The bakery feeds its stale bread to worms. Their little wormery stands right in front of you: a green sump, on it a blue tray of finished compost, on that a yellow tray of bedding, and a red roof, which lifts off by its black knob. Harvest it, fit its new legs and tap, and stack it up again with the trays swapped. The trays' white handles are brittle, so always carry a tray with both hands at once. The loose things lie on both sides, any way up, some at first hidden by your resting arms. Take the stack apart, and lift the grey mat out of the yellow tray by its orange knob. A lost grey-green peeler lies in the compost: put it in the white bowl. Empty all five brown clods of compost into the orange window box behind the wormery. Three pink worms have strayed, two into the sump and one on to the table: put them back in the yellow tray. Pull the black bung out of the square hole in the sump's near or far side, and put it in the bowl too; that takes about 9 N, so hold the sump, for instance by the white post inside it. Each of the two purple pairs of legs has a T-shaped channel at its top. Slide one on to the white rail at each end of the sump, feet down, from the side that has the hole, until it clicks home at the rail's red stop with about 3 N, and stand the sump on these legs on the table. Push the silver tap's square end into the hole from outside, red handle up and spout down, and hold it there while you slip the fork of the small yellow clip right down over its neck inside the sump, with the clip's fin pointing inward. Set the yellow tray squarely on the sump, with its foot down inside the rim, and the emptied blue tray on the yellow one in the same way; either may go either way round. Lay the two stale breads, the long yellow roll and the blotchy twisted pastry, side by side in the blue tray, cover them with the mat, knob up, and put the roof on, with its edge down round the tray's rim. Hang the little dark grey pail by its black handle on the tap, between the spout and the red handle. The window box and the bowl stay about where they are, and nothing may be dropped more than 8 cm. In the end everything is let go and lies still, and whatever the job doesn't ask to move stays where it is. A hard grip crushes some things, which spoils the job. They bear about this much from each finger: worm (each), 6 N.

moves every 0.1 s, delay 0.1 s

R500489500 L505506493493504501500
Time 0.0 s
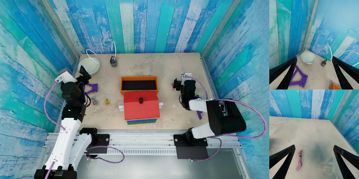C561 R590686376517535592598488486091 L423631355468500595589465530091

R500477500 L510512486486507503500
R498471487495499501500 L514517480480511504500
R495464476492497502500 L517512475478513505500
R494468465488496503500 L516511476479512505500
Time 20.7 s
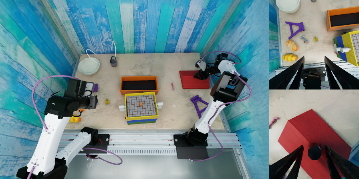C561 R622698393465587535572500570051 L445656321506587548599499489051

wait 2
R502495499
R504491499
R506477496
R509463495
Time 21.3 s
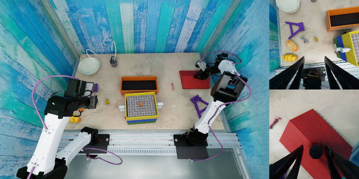C561 R622697392465587535572501570051 L445656321506587548599499489051

R496466487500503499500
R481473479500504499500
R466479472500506500500
R463477475502508499500
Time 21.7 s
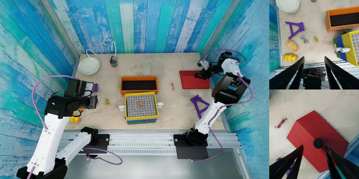C561 R619691384464588532573506568051 L445656321506587548599499489051

R464476484505509497500
R466478488506509496500
R469481488505511495500
R469482487505511495500
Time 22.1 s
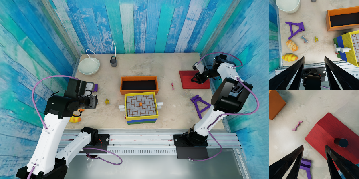C561 R606687376464588533576507564051 L445656321506587548599499489051

R480484495505510495500
R480484495506510496500
R479485493506511496500
R471486485505511496500
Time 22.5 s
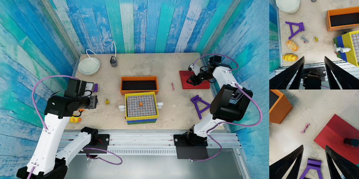C561 R597684370467588534580507559051 L445656321506587548599499489051

R479484493506509496500
R480483495507510496500
R479485493506512497500
R471487485505512497500
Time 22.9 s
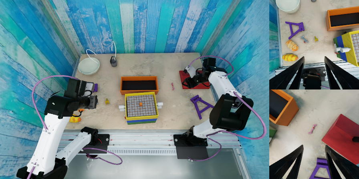C561 R588682364470588536583506555051 L445656321506587548599499489051

R479485492506510497500
R481484494507511497500
R480486492506513497500
R471487486505513498500
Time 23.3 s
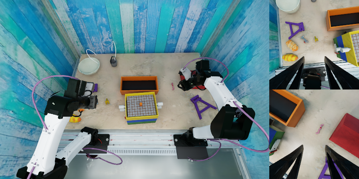C561 R578679358473589537586505551051 L445656321506587548599499489051

R480486492506511498500
R482485492506513498500
R481488489505514498500
R472488482505513498500
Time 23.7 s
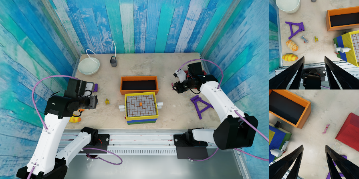C561 R569676353476589539588504547051 L445656321506587548599499489051

R482489488505512499500
R484489488504514499492
R483491486503515499493
R474489480503515499500
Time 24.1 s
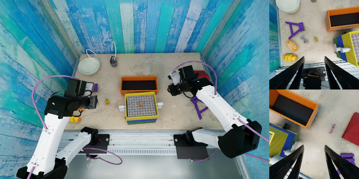C561 R559674347477589540590504543045 L445656321506587548599499489051

R483488486505513499500
R486486488505516499500
R484483488506517500500
R474480484507516500500
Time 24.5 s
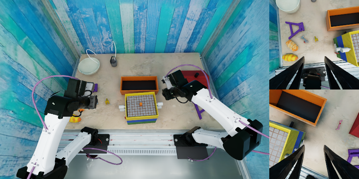C561 R550674339481590539592503538045 L445656321506587548599499489051

R482480492508514501500
R484480495507516501500
R481483493506517500500
R472482487506516500500
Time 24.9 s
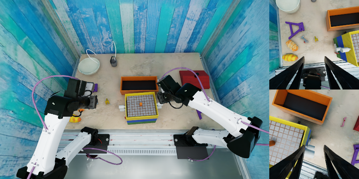C561 R542670333484590541595502532045 L445656321506587548599499489051

R480485492507514501500
R484486493507515501500
R482484492507516501500
R471482487507515501500
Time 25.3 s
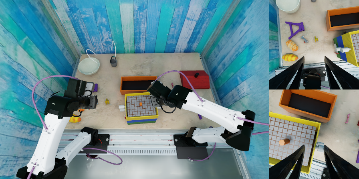C561 R533668327487590542596502527045 L445656321506587548599499489051

R479485492507513501500
R482486493507515501500
R483485492507515500500
R476483488507513501500
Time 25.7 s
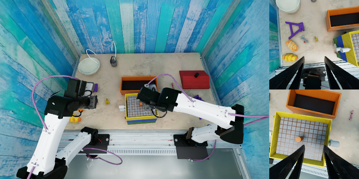C561 R523665321490590542598502520045 L445656321506587548599499489051

R482486492507511501500
R489489496507512500500
R491490498507512500500
R489491498508510500500
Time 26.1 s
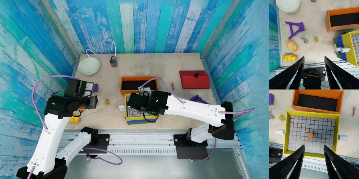C561 R516663316492590543599502514045 L445656321506587548599499489051

R491493499508508500500
R496496504508507500500
R498497508508506501500
R498499510508505501500
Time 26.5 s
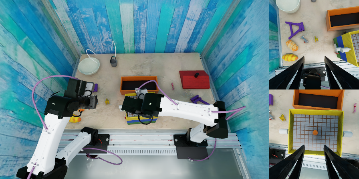C561 R513664315494590543599502510045 L445656321506587548599499489051

R498499510508504501500
R497502512508504501500
R497504513508504501500
R498505513508504500500
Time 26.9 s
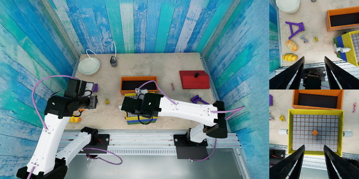C561 R513665315495590543600501510045 L445656321506587548599499489051

R498503512508503501500
R497501512508503501500
R497499512508503502500
R497498512508503502500
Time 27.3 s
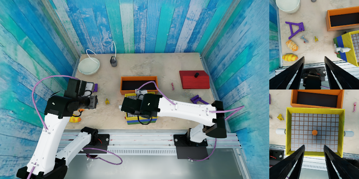C561 R513666314496590543600500510045 L445656321506587548599499489051

R497498512508503502500
R498498510507503501500
R499498508506503501500
R500499505504502501500
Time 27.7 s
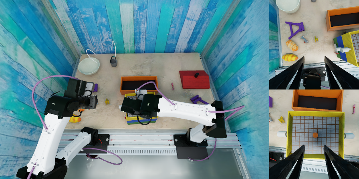C561 R513666317495588548600501508045 L445656321506587548599499489051

R500500503
hold
hold
hold
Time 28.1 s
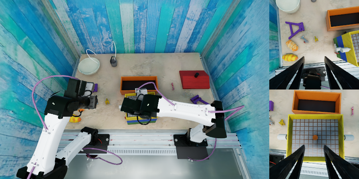C561 R513666318495587550600501507045 L445656321506587548599499489051

hold
R501507504
R501513509
R502516511499500499500
R500512510
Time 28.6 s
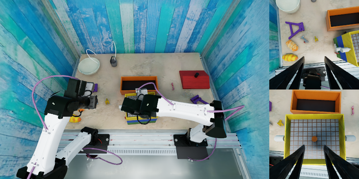C561 R514669320497587550600501504045 L445656321506587548599499489051

R497510507
R497511506
R497512505499497499500
R497511504499497499500
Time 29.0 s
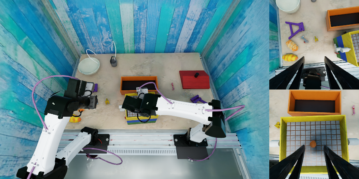C561 R514671322497586550600502503045 L445656321506587548599499489051

R497510503499497499500
R497510503499497499500
R498510504499497498500
R498509503498497498500
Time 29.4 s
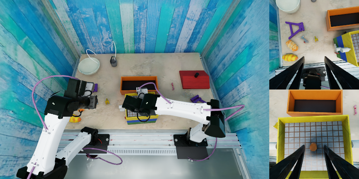C561 R513673323497586551600502503045 L445656321506587548599499489051

R499507501498497498500
R499505500498497498500
R499504499498497499500
R499504498498497498500
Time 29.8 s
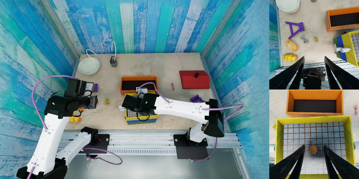C561 R513674324497586551600502503045 L445656321506587548599499489051

R499504498498497498500
R500504498498497499500
R500503498
R499502498
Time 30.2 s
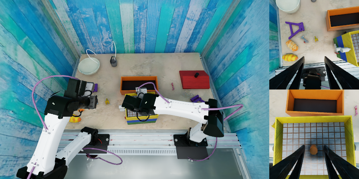C561 R513675324497587550600500505045 L445656321506587548599499489051

hold
R499499499
hold
hold
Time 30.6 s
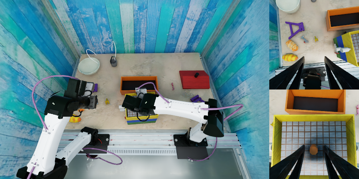C561 R513676324497587549600500506045 L445656321506587548599499489051

hold
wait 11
R500498500501500500460
R500498500501500500460
R500498500501500500476
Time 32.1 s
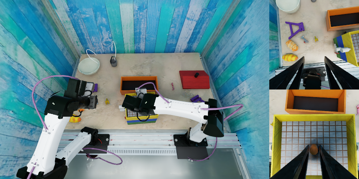C561 R513676324497587549600501506020 L445656321506587548599499489051

R501498500500500499485
R501498500500500499485
R501499500500500499485
hold
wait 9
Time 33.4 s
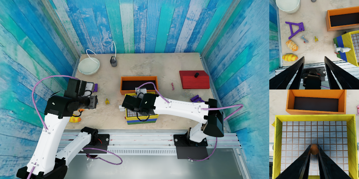C561 R512675324496587549600501506016 L445656321506587548599499489051

hold
hold
R500497500 L505502498503507502500
R500494500 L511505497505514504500
R500483500 L515507496506520506500
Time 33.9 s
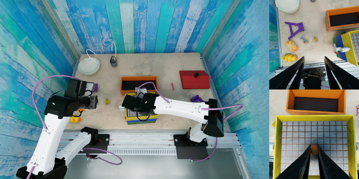C561 R512674324496587549600501506016 L447657321508587548599500484051

R501474500 L515508497508522507500
R502467500 L513507499509522508500
R504467499 L513507501510522509500
R520481495499500496490 L512506502511522509500
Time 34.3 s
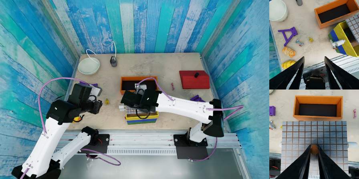C561 R511662324492586550600505506016 L453659318517585550592505460051

R534496492499501495490 L512506502512522509500
R547507494499501495490 L511506503511520509500
R553505498500501497490 L510504504510518508500
R550501503 L508503505510515507500
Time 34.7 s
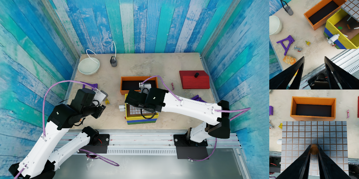C561 R522662323496587549600502504016 L457661316524582552580514441051

R546502506 L508503505510514507500
R543506507500499499490 L508504503510515506500
R542509507 L508503504510515506500
R539508507 L508503504510515506493
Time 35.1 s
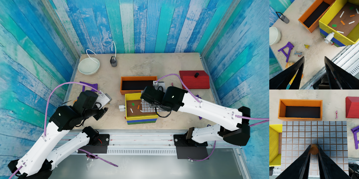C561 R539661325501586550600499501016 L460663316529580553569521431051

R537508507499497502490 L510503503509516506493
R534507507500497503490 L511504502509516506500
R533508508500496503490 L511504502509515505500
R532508509500495503490 L512504502509516505500
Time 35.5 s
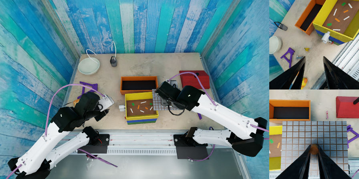C561 R555662327503587550600498498016 L464664315534579552555528421045

R531509510500495503490 L511503502509515505500
R529510510500494504490 L512503502509515505500
R528512511501493504490 L512503502509516504500
R527513512501493504490 L512503502509516504500
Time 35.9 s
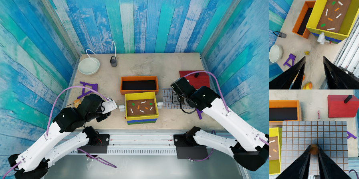C561 R570664330505588548600497494016 L467665314538577550541535416045

R520521514502492504490 L512503501509516504500
R514528515503491504490 L514503500509518504500
R509532516503490504490 L515504499509517503500
R499534517505491505490 L515505500508517503500
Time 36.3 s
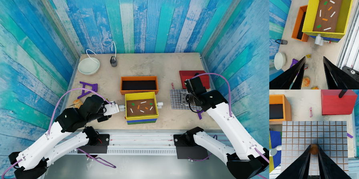C561 R582673330507590544600496493016 L470667314541576550526542413045

R490536519507492506490 L516505501508518503500
R485538519508493506490 L516505502508518503500
R484538520508495506490 L515508504506513502500
R482537521509496506490 L514510505504509501500
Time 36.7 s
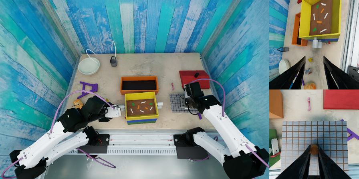C561 R582687331506590542600496496016 L474668313546575548511548413045

R482536521509497506490 L513511507503505500500
R481535520508498506490 L512510507502503499500
R483530519508499506490 L511508506502503499500
R485524519509500506490 L510506506502502498500
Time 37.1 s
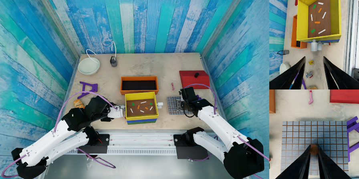C561 R580699332504591542600496499016 L476672315547575547508549413045

R487518517509501506490 L508504504
R489515515508501505490 L506503503
R491509513507501505490 L505502502
R492509511507500504490 L504502501
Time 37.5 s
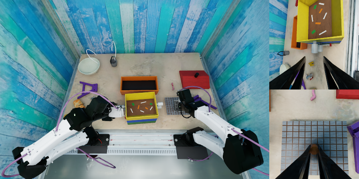C561 R579705334503590544600497499016 L477672316548574548509550414045

R493509509506500504490 L504503501
R494510508505500504490 L503503501
R494510507505500504490 L503502501
R494510507505500504490 L502501501
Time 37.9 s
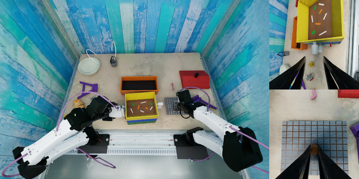C561 R579706335503589545600497499016 L477672316548574547508550414045

R494509506505500504490
R494509506504500504490
R494509506504500504490
R494507506504500504490
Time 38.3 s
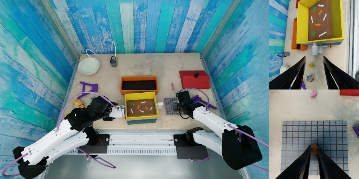C561 R579709335503589546600498499016 L478672316549573547507551414045

R494506505504500504490
R495505504504500503490
R495504503503500503490
R495504503503500503490
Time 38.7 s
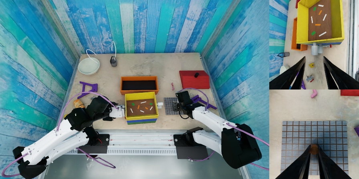C561 R578709335502588547600498499016 L478672316549573547507551414045

R495504503503500503490
R495504503503500503490
R496503502
R496502501
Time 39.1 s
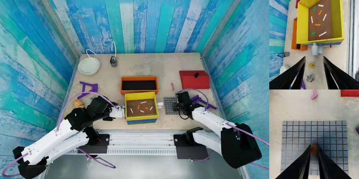C561 R578710336501587549600499498016 L478672316549573547507551414045

R497501500
R498501499
R499501499
R499501499
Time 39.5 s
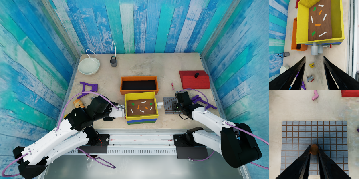C561 R577710337501587550600500498016 L478672316549573547507551414045

R499501499
R499501498
R499501498
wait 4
R500501499499500500529 L501502500
R500501499499500500529 L502504501499500501500
